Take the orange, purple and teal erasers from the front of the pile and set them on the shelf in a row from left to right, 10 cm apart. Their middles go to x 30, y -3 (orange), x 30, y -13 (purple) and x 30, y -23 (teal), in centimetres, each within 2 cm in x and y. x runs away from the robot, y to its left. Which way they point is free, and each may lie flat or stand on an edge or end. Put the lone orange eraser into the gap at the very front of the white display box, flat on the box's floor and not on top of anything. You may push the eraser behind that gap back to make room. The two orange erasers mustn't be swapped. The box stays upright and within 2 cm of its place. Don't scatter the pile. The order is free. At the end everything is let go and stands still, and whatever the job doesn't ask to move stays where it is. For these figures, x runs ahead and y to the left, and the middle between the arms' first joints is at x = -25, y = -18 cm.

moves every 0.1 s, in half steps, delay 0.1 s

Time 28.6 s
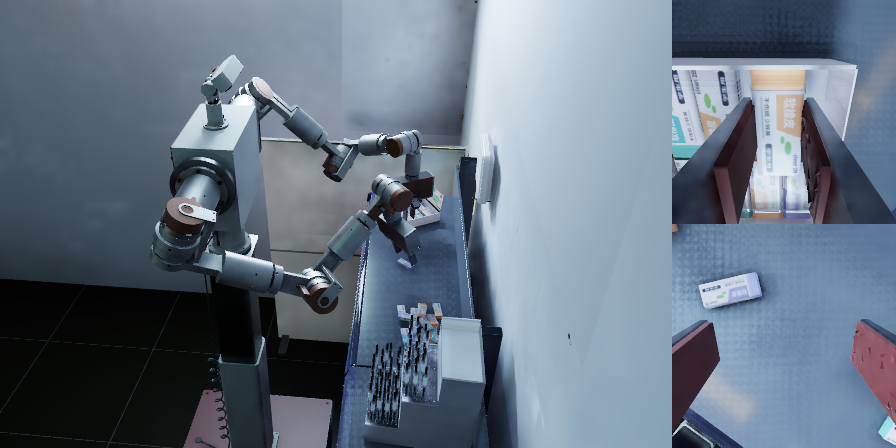C534 R552794629530594518552500414066e482773572 L561811707500600500408500462020e508769758

R489504374500526500500 L500512500
R489502372500526500500
R489502372498528502505
R491502374498528500505
R491502376500526500500
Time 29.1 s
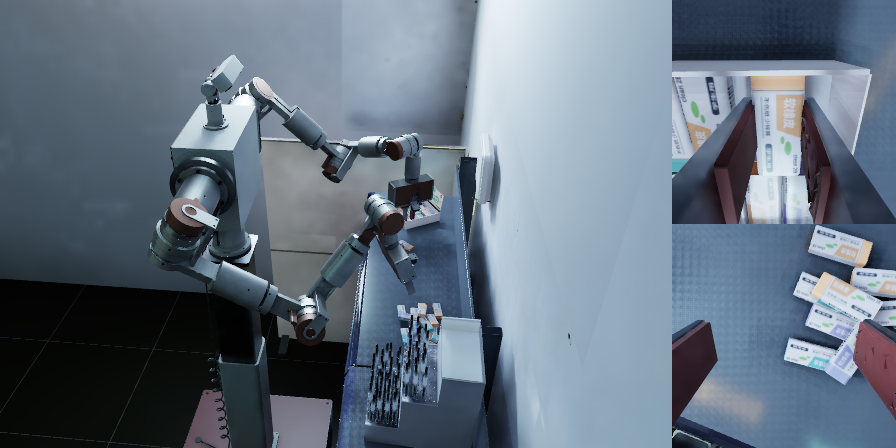C534 R549794593533594509526500404071e479782554 L561813707500600500408500462020e508770758

R487502375500526500500
R489508391500524500500e477520454
R492514406500522500500e476520464
R494530444500512500500
R498542476
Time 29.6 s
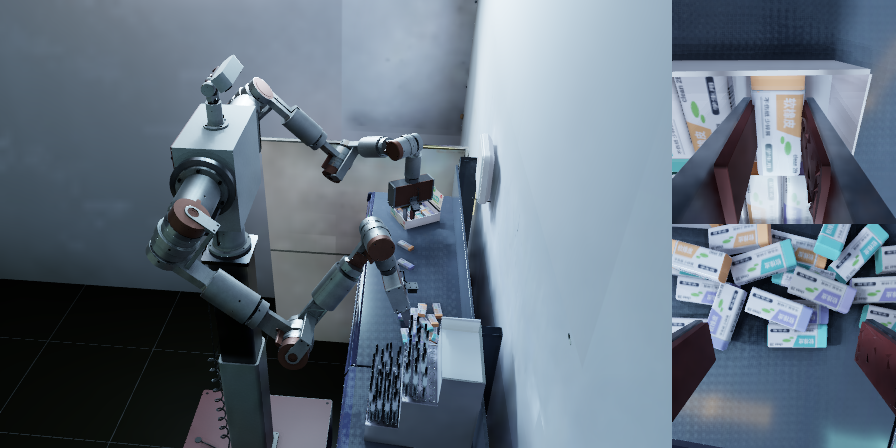C534 R547797568534594502507500400071e473787542 L561813707500600500408500462020e508770758

R497548494
R498546498
R498528500
R498508500
hold
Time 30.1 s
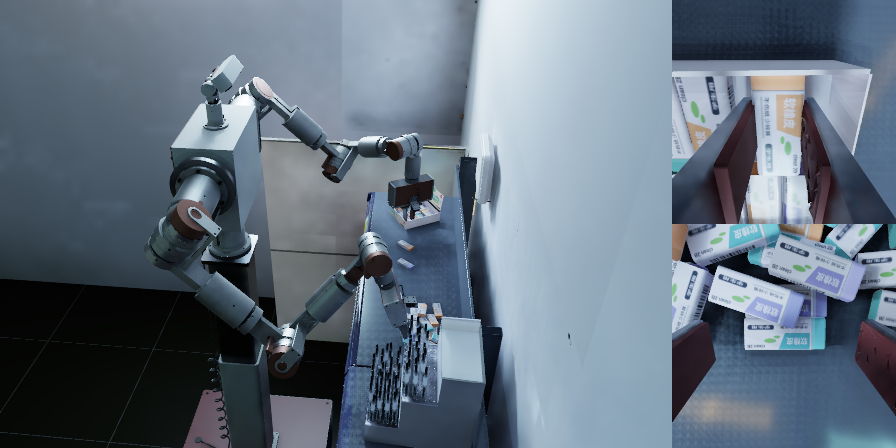C534 R546805568535594503507500400071e468792540 L561813707500600500408500462020e508770758

hold
R500516500 L500500500500500500514
R500532500 L500500500500500500505
R498534500 L500498500
R498530500 L500494500
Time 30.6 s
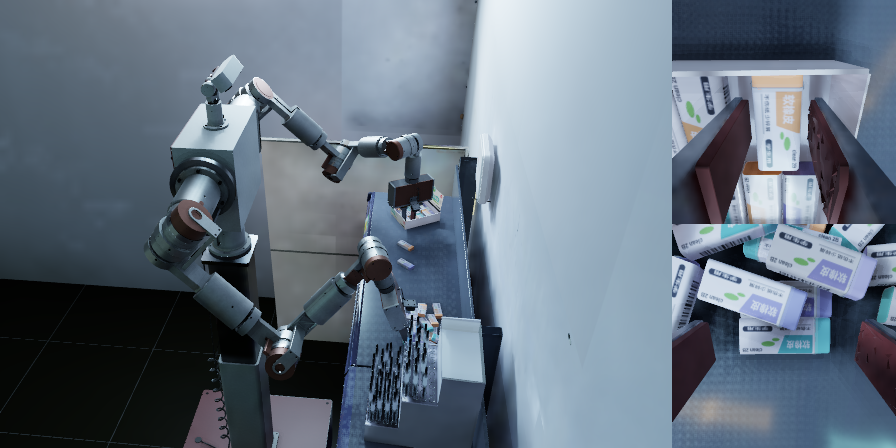C534 R546810568535594503507500400071e466793540 L561813707500600500408500462025e508769758

R500522500 L500478500
R500518500 L500462498
R500508500500500500470 L500456498
R498500500500500500470 L500458500
R498498500500500500486 L500476500
